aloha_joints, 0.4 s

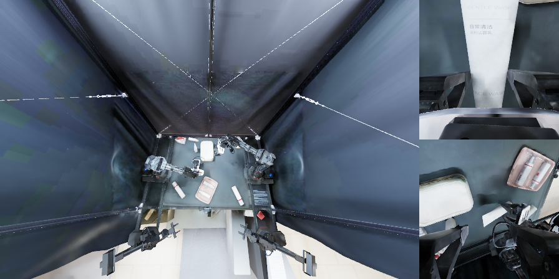R joints -32 3 -5 27 81 156, 133 -58 264, -29 38 -88, -93 9 35, 60. L joints -10 10 24 23 62 -109, 10 122 66, 35 2 -94, -5 -100 -3, 45. Camera -226 8 1254, 44 -1 -90, 1 -100 2
[-0.166, 0.175, 0.424, 0.394, 1.084, -1.910, 0.74, -0.557, 0.053, -0.093, 0.476, 1.407, 2.729, 0.99]

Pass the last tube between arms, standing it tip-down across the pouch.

[-0.227, 0.334, 0.190, 0.712, 1.300, -1.980, 0.00, -0.557, 0.053, -0.093, 0.476, 1.407, 2.729, 1.00]
